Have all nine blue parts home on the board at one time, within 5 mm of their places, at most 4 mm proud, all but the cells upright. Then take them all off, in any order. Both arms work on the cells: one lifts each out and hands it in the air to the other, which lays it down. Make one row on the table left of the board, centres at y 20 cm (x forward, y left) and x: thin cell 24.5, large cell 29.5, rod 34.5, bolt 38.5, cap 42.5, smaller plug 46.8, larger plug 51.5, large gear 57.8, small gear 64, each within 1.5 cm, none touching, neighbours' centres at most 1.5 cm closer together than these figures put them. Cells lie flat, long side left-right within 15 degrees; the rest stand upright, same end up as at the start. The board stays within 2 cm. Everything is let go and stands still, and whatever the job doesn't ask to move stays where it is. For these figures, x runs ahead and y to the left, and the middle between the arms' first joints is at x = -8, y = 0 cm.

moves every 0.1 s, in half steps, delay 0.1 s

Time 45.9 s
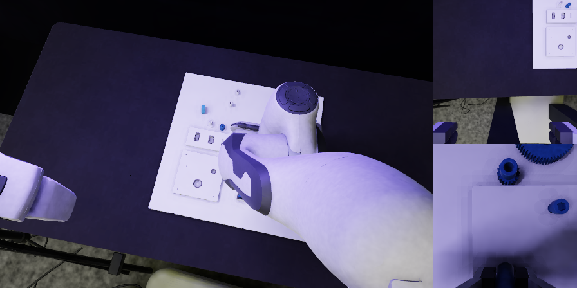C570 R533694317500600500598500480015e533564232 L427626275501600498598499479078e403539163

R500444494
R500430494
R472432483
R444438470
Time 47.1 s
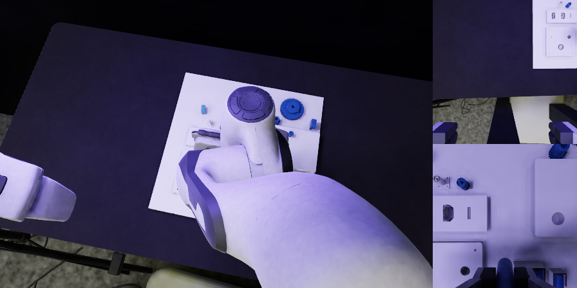C570 R512685308501600500598499480015e524555223 L427626275501600498598499479078e403539163

R437482466
R434482465
R435480467
R437480468
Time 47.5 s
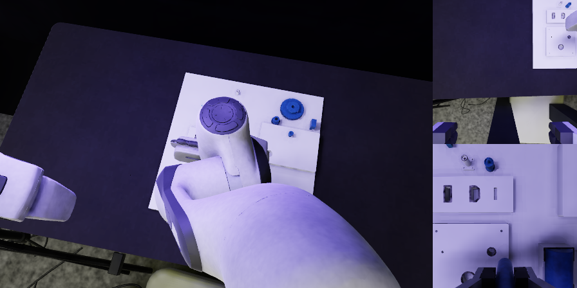C570 R501685303501600500598499480015e521554222 L427626275501600498598499479078e403539163

R444482470
R455490476
R467496479
R474500483
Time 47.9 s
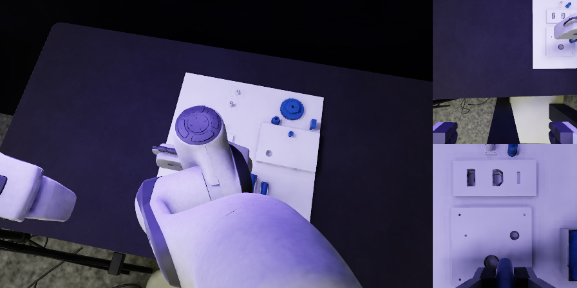C570 R493685300501600500598499480015e518553220 L427626275501600498598499479078e403539163

R479502487
R480502490
R481502492
R485506495
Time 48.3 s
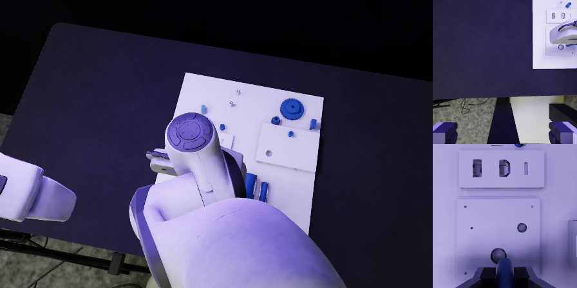C570 R490686298501600500598499480015e517553220 L427626275501600498598499479078e403539163

R488512498
R491516501
R493514502
R493510502
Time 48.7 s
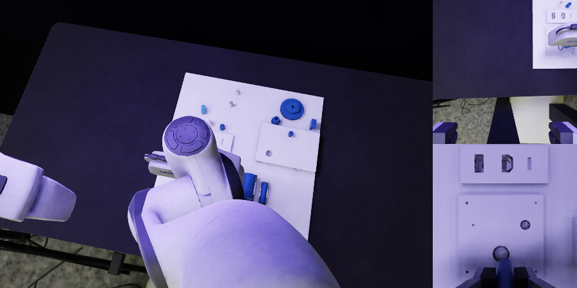C570 R489687297501600500598499480015e516554220 L427626275501600498598499479078e403539163

R492504504
R492500504
R492498506
R492500506
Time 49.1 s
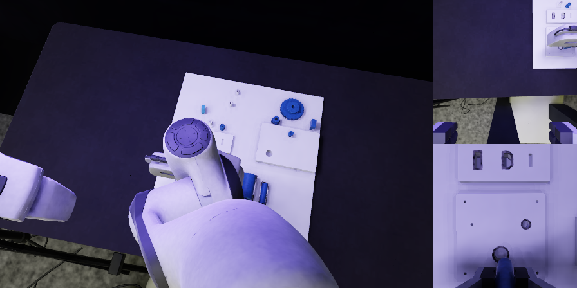C570 R489688297501600500598499480015e516554221 L427626275501600498598499479078e403539163

R494500505
R498500506
R502500507
R503500505
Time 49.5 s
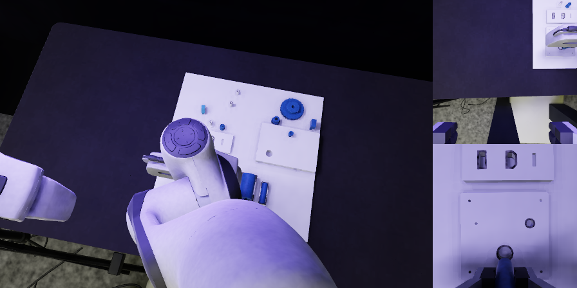C570 R488688297500600500598500480015e516554221 L427626275501600498598499479078e403539163

R503502503
hold
hold
hold
